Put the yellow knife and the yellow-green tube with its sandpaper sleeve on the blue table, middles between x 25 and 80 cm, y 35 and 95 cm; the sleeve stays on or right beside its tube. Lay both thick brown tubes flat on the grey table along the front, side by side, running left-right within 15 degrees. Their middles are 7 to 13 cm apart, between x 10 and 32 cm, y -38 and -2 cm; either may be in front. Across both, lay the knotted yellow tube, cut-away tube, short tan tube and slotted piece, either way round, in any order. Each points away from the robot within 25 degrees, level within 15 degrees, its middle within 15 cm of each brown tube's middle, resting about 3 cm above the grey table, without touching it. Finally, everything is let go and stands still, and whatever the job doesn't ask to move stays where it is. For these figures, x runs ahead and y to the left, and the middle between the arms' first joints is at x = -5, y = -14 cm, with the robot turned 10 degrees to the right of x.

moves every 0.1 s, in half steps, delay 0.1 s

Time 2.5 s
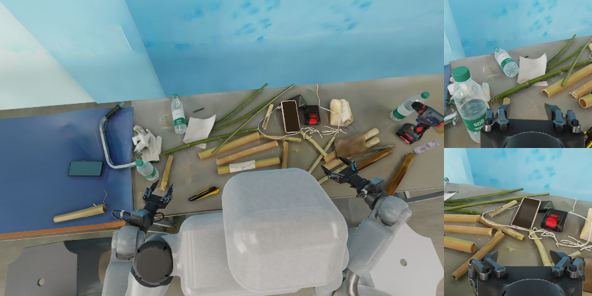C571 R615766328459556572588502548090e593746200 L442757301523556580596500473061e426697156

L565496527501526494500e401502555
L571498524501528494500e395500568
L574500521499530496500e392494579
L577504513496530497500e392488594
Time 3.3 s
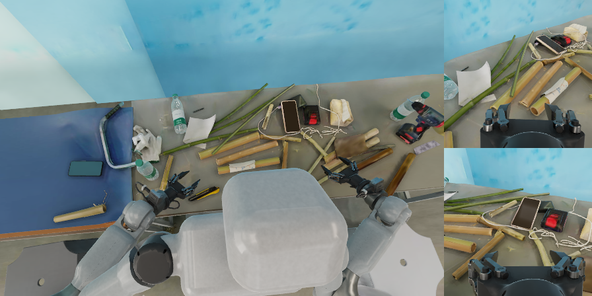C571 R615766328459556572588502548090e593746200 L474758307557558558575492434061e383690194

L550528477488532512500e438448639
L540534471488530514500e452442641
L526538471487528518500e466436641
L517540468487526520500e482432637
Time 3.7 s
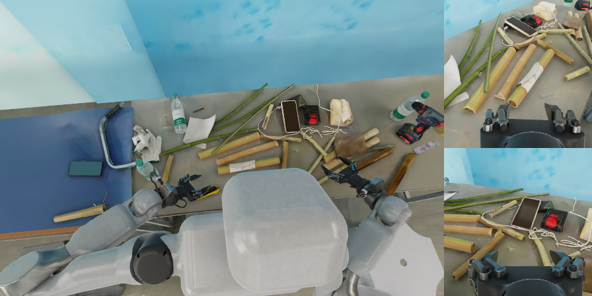C571 R615766328459556572588502548090e593746200 L482765301561569539560493420061e373679222

L506540471489526521500e497430633
L490540472488522525500e509424622
L479538477490520527500e520428616
L477534479492518525500e530430603
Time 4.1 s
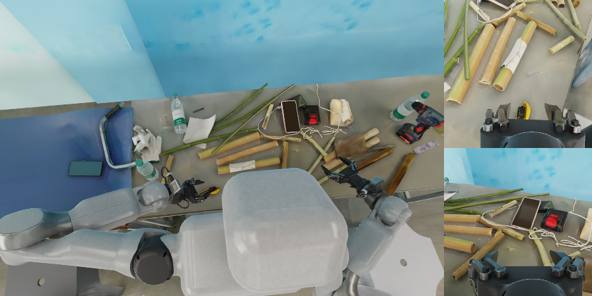C571 R615766328459556572588502548090e593746200 L483772296555580525548494413061e373666246

L470532484495514523500e535436592
L465528487495514523500e537442578
L465524491495512521500e539448568
L468518497497510520500e536456556
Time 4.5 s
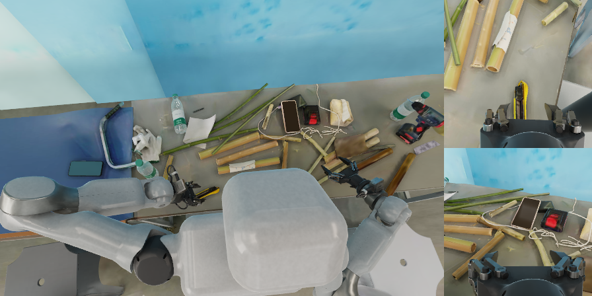C571 R615766328459556572588502548090e593746200 L477778292543589516539497408061e379654264

L472514498498506516500e530466543
L478510501498504512500e524474530
L486506502499502506500e514484516
L492502503e505494505
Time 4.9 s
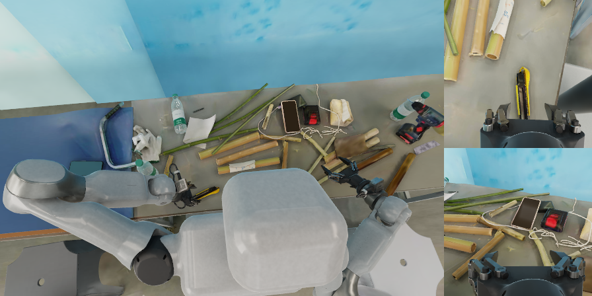C571 R615766328459556572588502548090e593746200 L472780291535593512535499406061e385647272

L496502501
hold
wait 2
L503516505
L507534507
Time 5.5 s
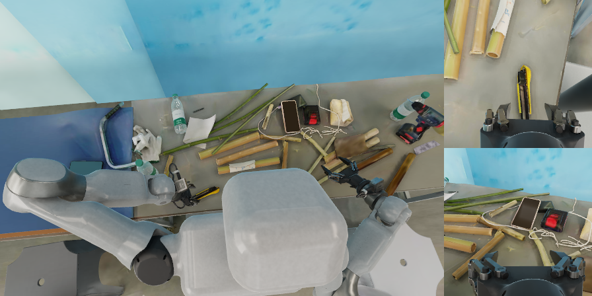C571 R615766328459556572588502548090e593746200 L472781292535593513535499406061e386647274

L511548508500498502500
L513552510e524540558
L513548508500498500500e523538550
L509544509
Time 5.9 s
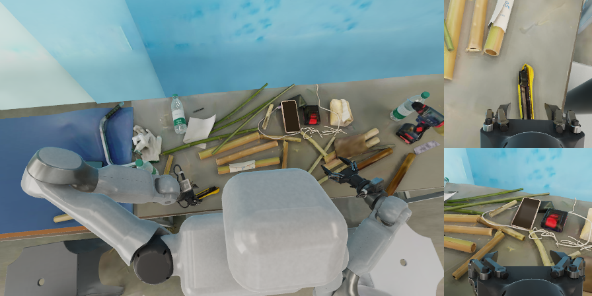C571 R615766328459556572588502548090e593746200 L474790294534593513536500407061e389654283

L509534505
L507526505
L508522503
L508522503
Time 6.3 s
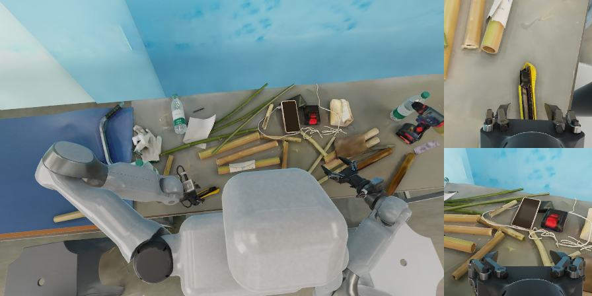C571 R615766328459556572588502548090e593746200 L475797295534593513537500407061e392660289

L508516503
L506512503
L504506503500498500460
L502504502500498500460
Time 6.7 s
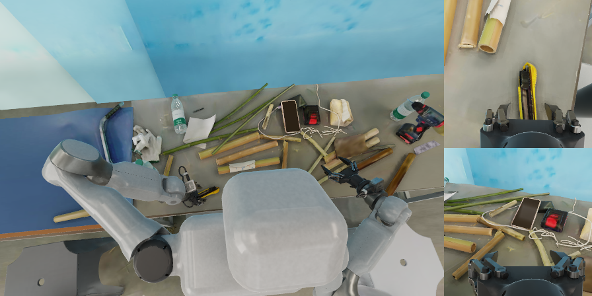C571 R615766328459556572588502548090e593746200 L477800295534593514537500407049e393663291

L500500500500500500460
L500500500500500500470
L500500500500500500471
L500500500500500500471
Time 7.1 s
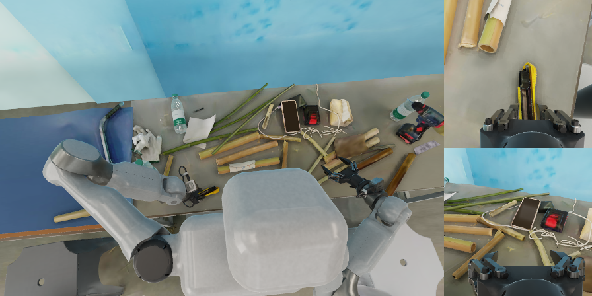C571 R615766328459556572588502548090e593746200 L477800295534593514537500407030e393663291

L500500500500500500471
L500484500
L500470500
L502452498
L501440496
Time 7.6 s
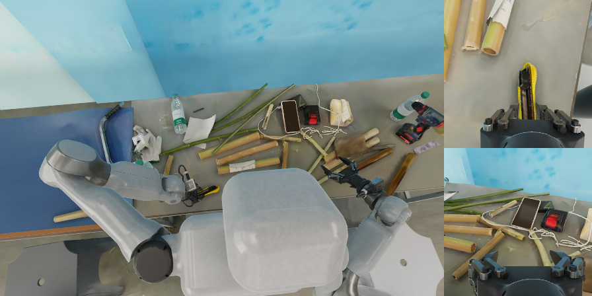C571 R615766328459556572588502548090e593746200 L476795295533593514537500407030e392658288

L502422498
L502412498
L504412499e499420451
L504416499e507416452
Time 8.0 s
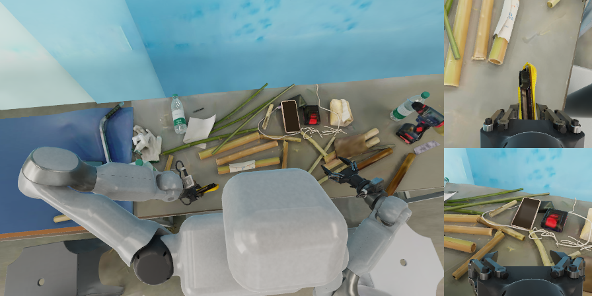C571 R615766328459556572588502548090e593746200 L477779295533593513538500407030e390647280

L502450500
L500484500
L499500496
hold
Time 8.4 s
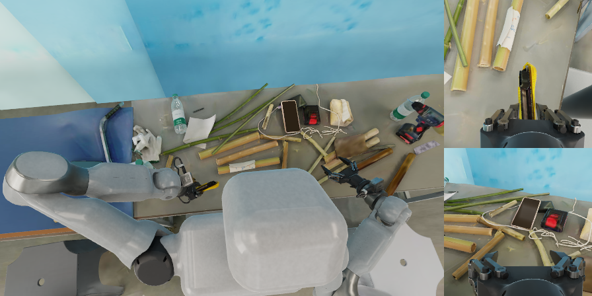C571 R615766328459556572588502548090e593746200 L477772296534593514537500407030e390639275

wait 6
L477500493
L452500485
L438500481500500500490
L432500480e492464432
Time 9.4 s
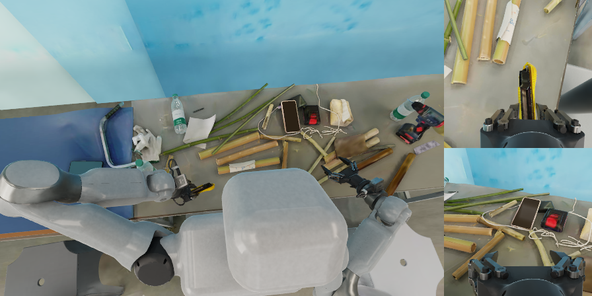C571 R615766328459556572588502548090e593746200 L470772293534593513536500407030e387637268

L453500487e502468460
L449500487500500502490
L440500483
L439502487502500500490
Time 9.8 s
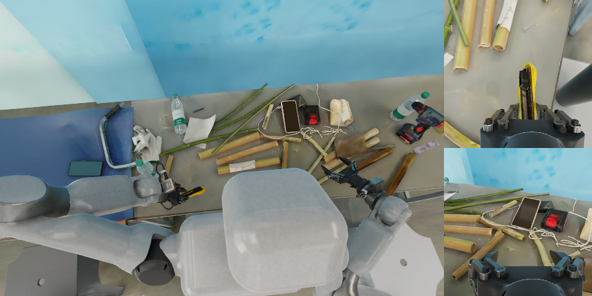C571 R615766328459556572588502548090e593746200 L460772289534593513535500406030e387631257

L437502485
L430500482500500502490
L422502481
L449502491
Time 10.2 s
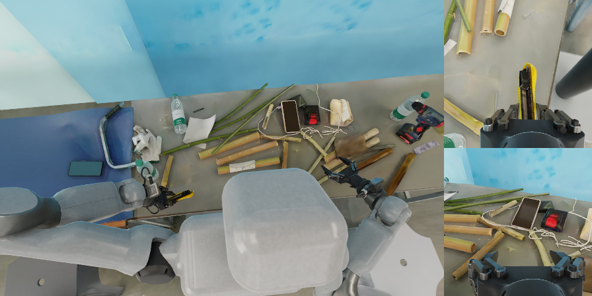C571 R615766328459556572588502548090e593746200 L446772285535593513534500406030e389624249

L449502491500500502490
L439500487
L421502487500502502490
L445500490
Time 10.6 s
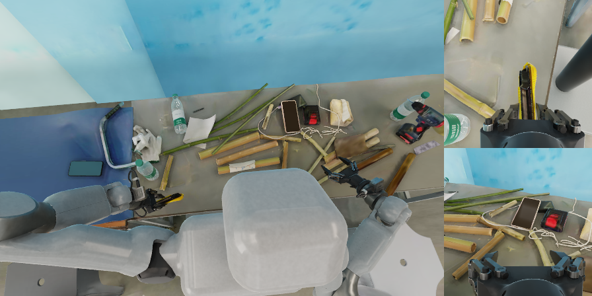C571 R615766328459556572588502548090e593746200 L435772282536593512533499405030e392620246

L442500498
L434500499
L417502500
L443502500
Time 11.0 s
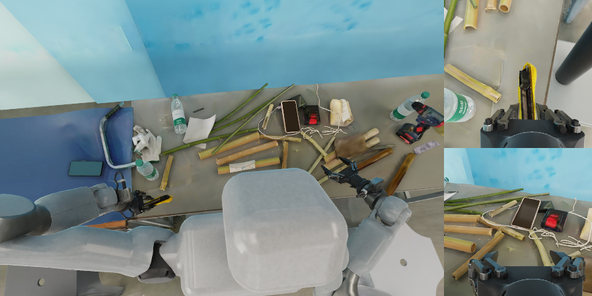C571 R615766328459556572588502548090e593746200 L423772281536593512533499405030e393618245

L443500506502502502490
L436498511
L419502517
L444502512
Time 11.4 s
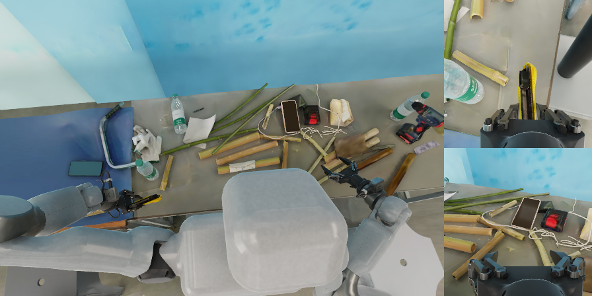C571 R615766328459556572588502548090e593746200 L411772282536593512531500405030e393618244

L444502510500502502490
L436500513
L421500519
L445500514
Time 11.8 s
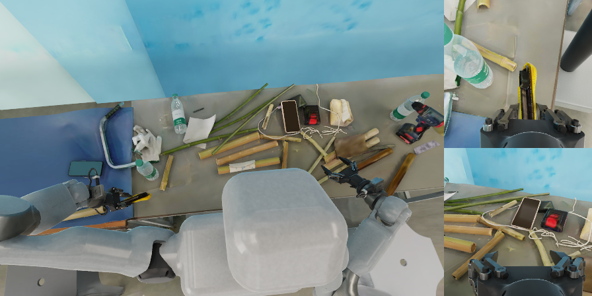C571 R615766328459556572588502548090e593746200 L401772284536593511530500405030e391620245

L445502514
L435500515500502500490
L420500521
L443500518
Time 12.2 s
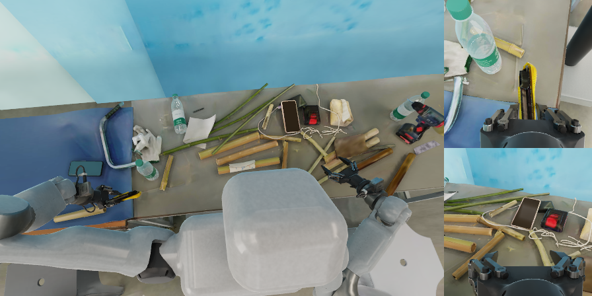C571 R615766328459556572588502548090e593746200 L389772286536593510530499404030e389624245

L445500516
L437498517502502502490e476530482
L423500519e473538476
L447498519
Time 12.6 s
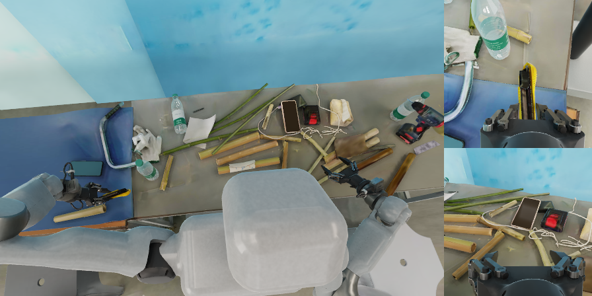C571 R615766328459556572588502548090e593746200 L376773289535593510529499404030e385629244

L445498518502502500490
L435498519
L420500521e471550480
L445498516e478538471
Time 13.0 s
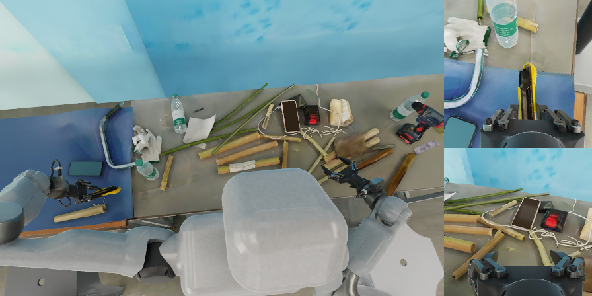C571 R615766328459556572588502548090e593746200 L364773291536593509527499404030e381637242

L449504519
L436510521502502502490
L433512517
L443528516e473580478
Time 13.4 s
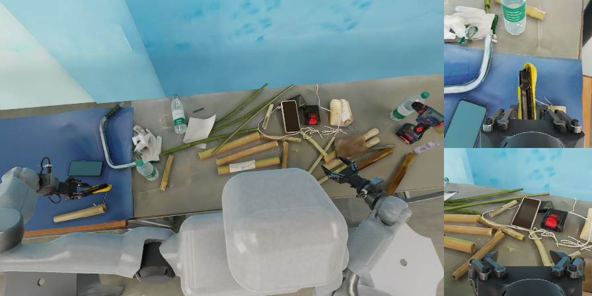C571 R615766328459556572588502548090e593746200 L355774294536593510527500404030e376646239

L450548513e472602472
L470538514
L478536511
L486548510
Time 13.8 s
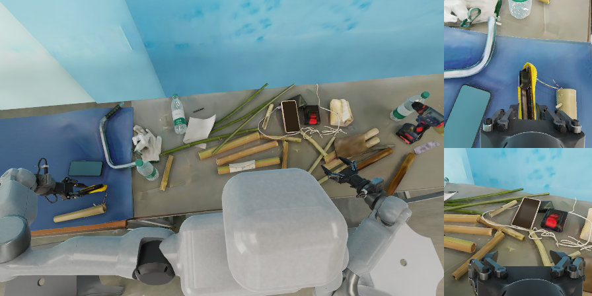C571 R615766328459556572588502548090e593746200 L347783296535593510527501404030e372662236

L494558499
L494550501e499528524
L496538501e500518528
L498532502
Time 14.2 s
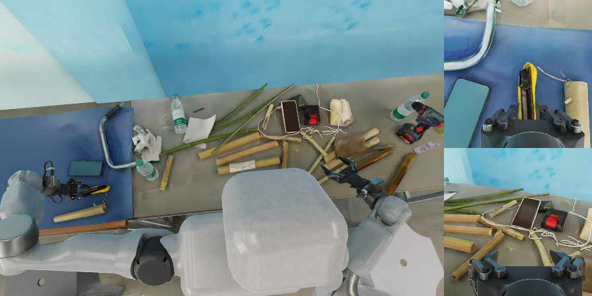C571 R615766328459556572588502548090e593746200 L347793296535593510527500404030e371668238

L498522502
L496516499
L496508501500502500523
L497502504500502500523e498508498
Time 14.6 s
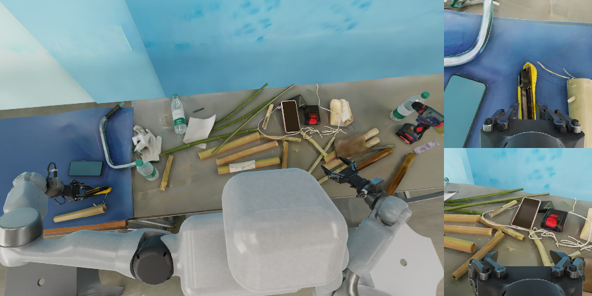C571 R615766328459556572588502548090e593746200 L347797295535593510527500404032e371669242

L497498504500500500520e499508490
L498498502502500500506
hold
hold
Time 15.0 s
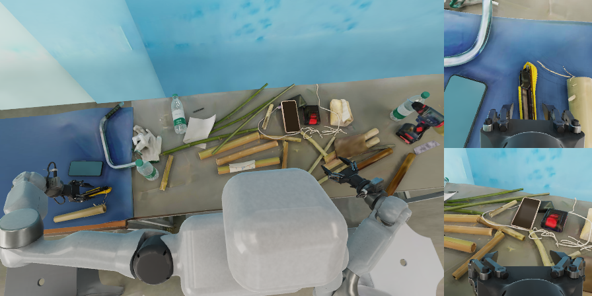C571 R615766328459556572588502548090e593746200 L346797296535593510526500403052e371670242

hold
L500484502
L500470502
L500454502
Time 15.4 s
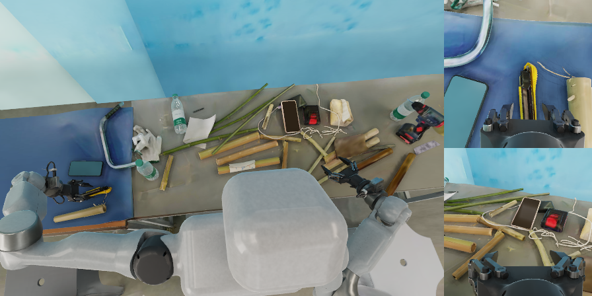C571 R615766328459556572588502548090e593746200 L346795296535593510526500403052e371671239

L502444502
L505432509502498498506
L506424515504500499506
L508420529510500497509
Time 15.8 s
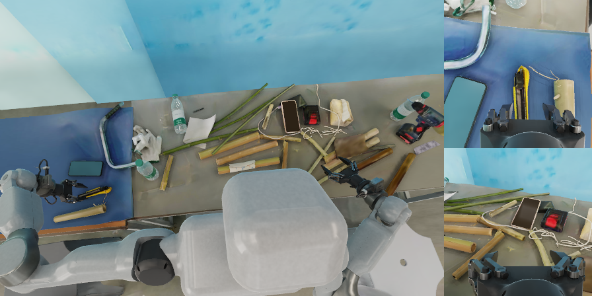C571 R615766328459556572588502548090e593746200 L346784293535594506526497403055e372679224

L501420520506500501506
L499456510e501500490
L499488504
hold
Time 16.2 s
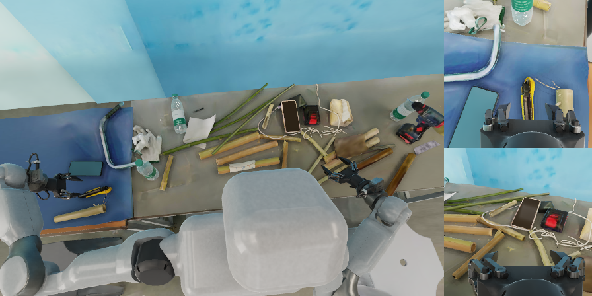C571 R615766328459556572588502548090e593746200 L347772296535593509526500403062e373688218

hold
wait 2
L497498504501502504500e500502498
L497492522502510512500e497490506
L497482546503522525500e493474517
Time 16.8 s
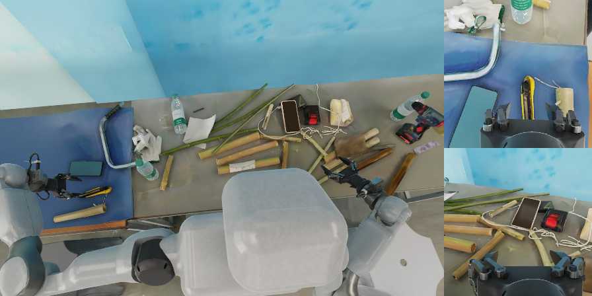C571 R615766328459556572588502548090e593746200 L346772297532594509524501403062e373686219

L500470571503536537500e492460529
L512460597506546545500e491452537
L532452616511556550500e492446543
L560446632515568551500e495444548
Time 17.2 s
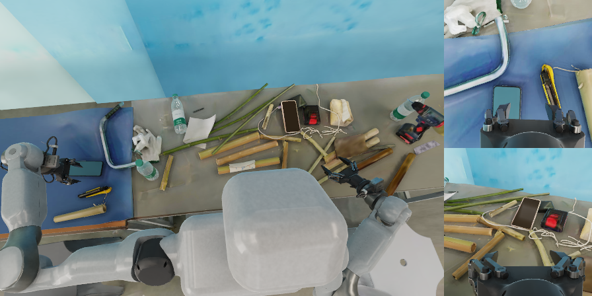C571 R615766328459556572588502548090e593746200 L345765313506600507497508400062e372679225

L593444643517576549500e498438556
L628444639518582547500e501438561
L664454626518584541500e505444561
L691462606520586533500e510450560
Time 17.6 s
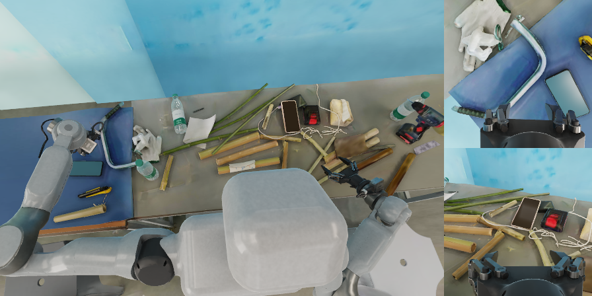C571 R615766328459556572588502548090e593746200 L364753343478594526442509419062e371667236

L703472577517582525500e510456556
L699484547514574518500e513462552
L679492521510564514500e512470544
L639496504505548509500e509478534
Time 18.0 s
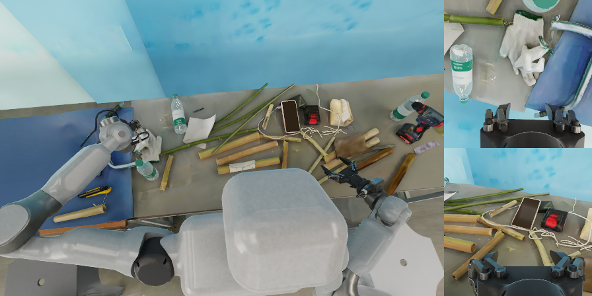C571 R615766328459556572588502548090e593746200 L407747359485585551405502469062e374658247

L585498496503528505500e507488519
L533500497502512500500e501496506
L507502497
hold
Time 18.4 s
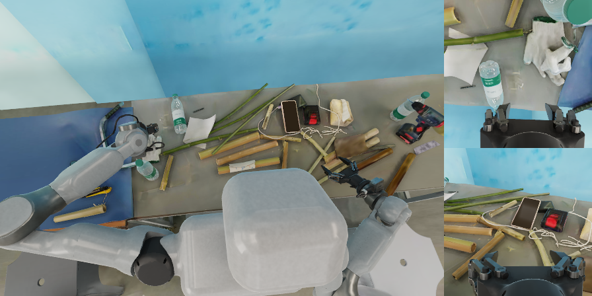C571 R615766328459556572588502548090e593746200 L418747358491584554402501481062e375656250

hold
hold
L507500507500504502500e505492511
L535502525503518507500e513480534
L576506545508538511500e525468566
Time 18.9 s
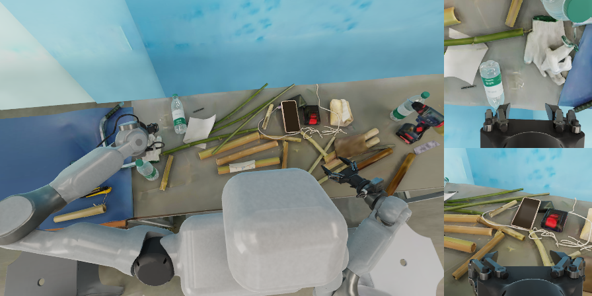C571 R615766328459556572588502548090e593746200 L419747360491583554401500484062e376654253

L624516552510554514500e541462593
L670534540506570513500e558462615
L712556514502584512500e574470630
L736574473497594510500e590482636
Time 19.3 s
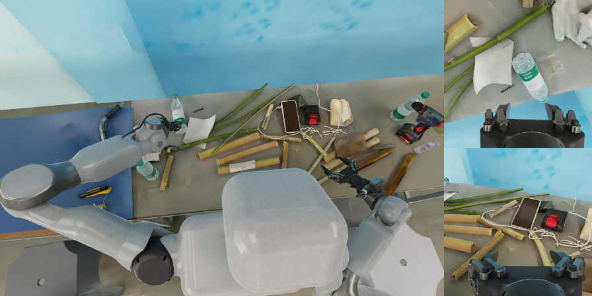C571 R615766328459556572588502548090e593746200 L455753370514579559407489536062e388647275

L746590422489598507500e603498630
L731596379485596504500e608512620
L701592351484590502500e606522604
L655578346484578502500e596526580
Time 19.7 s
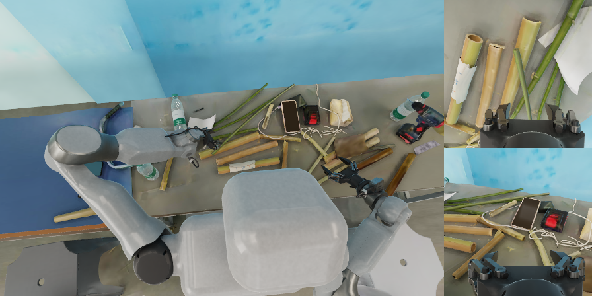C571 R615766328459556572588502548090e593746200 L504771346545584530455493589062e407647299

L605558370486560500500e575524557
L560534420490534501500e546518533
L520514471496512501500e518508513
L505500497
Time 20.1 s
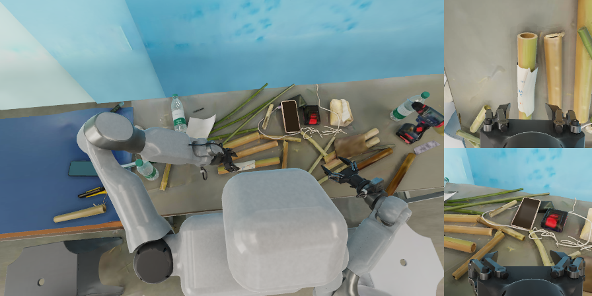C571 R615766328459556572588502548090e593746200 L518779328550586510481499598062e419651308

hold
hold
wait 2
L512516504
L520532505500498500500
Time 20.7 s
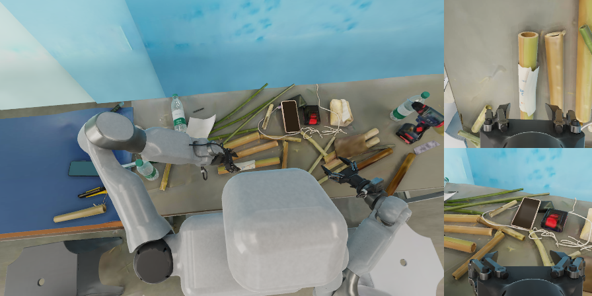C571 R615766328459556572588502548090e593746200 L519780328550586510482499598062e420652309

L524540503
L525540506500498498500
L521532505e506546513
L516526502e499542508
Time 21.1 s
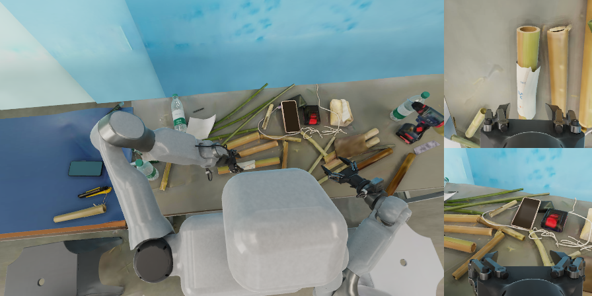C571 R615766328459556572588502548090e593746200 L523787329550586510481499598062e424658313

L516522504
L514524504
L514524502
L514524502
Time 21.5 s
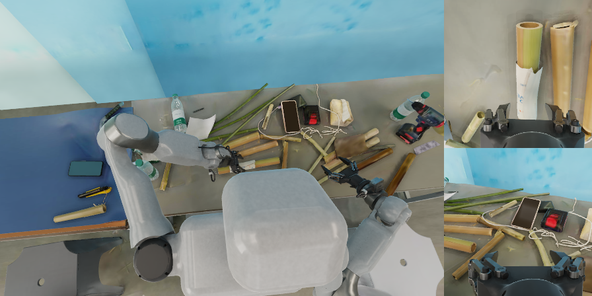C571 R615766328459556572588502548090e593746200 L526792330550586510481499598062e425665314

L516524502e499540504
L516522504e496544501
L512516504
L510512503
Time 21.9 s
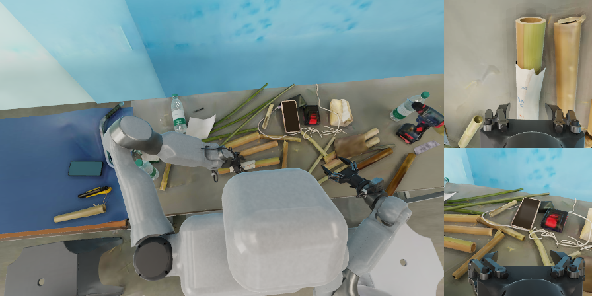C571 R615766328459556572588502548090e593746200 L528797330550586510481499598062e426671315

L506508501500500500460
L502502500500500500460e496512499
L502500500500500500460e494508497
L502500498500498500461
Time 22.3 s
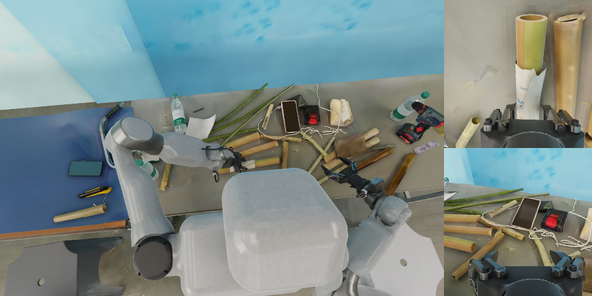C571 R615766328459556572588502548090e593746200 L529798331550586511481499598041e426673315

L502500498500500500461
L503500496500500500461
L502486498
L500472498
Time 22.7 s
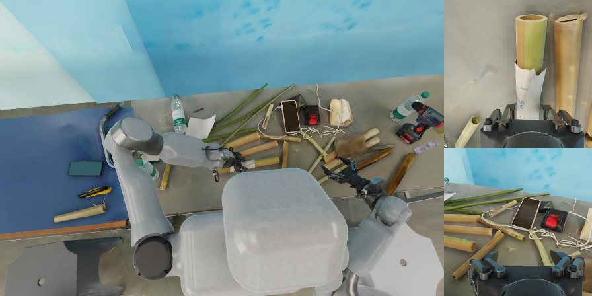C571 R615766328459556572588502548090e593746200 L529797330550586511480499598041e425672315

L502452502
L502442500
L504428501e472466484
L502418498e468462481
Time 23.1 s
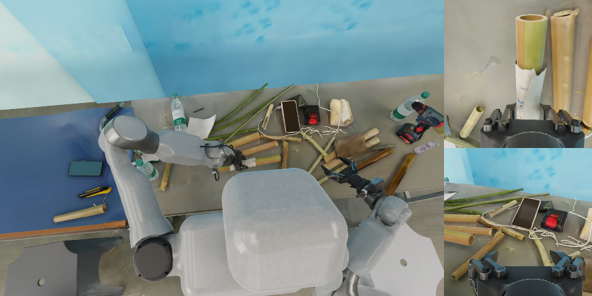C571 R615766328459556572588502548090e593746200 L529788331550586511480499598041e423667314

L504416501
L504418501
L502452500
L502482500
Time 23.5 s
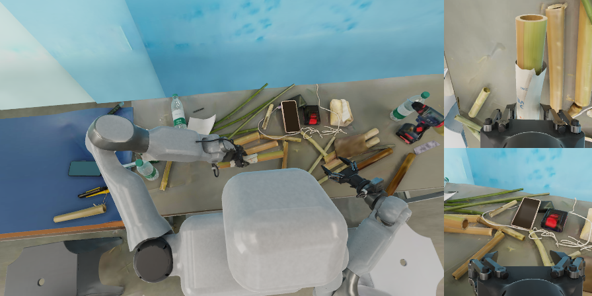C571 R615766328459556572588502548090e593746200 L529772331550586511480499598041e418659310

hold
hold
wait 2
L479498523500496502490e489494492
L417492583501484504490e458482472
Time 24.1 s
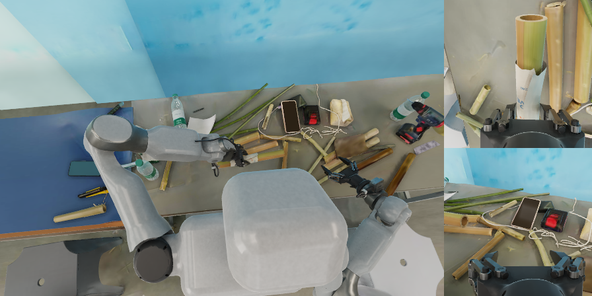C571 R615766328459556572588502548090e593746200 L529772331550586511480499598041e416657308

L330480658505466509490e420468438
L246464696507450509490e392462406
L329472623505468505490e432478436
L297462606503464505490e430484423
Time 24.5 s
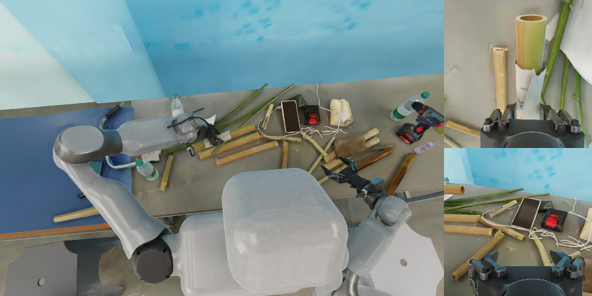C571 R615766328459556572588502548090e593746200 L494768358542588523458496591041e401652296

L220446595498454500490e409486386
L273458589504460501490e432492411
L298464540501464496490e447502418
L279462507495462489490e440510396
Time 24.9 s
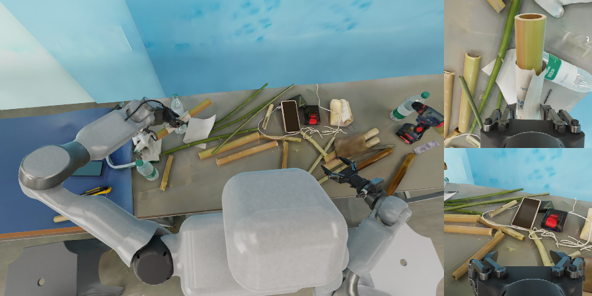C571 R615766328459556572588502548090e593746200 L451760373536588532437498577041e387651278

L250466509499454492490e441520391
L360482492499474494490e471514437
L448490497500490498490e489504476
L490496501
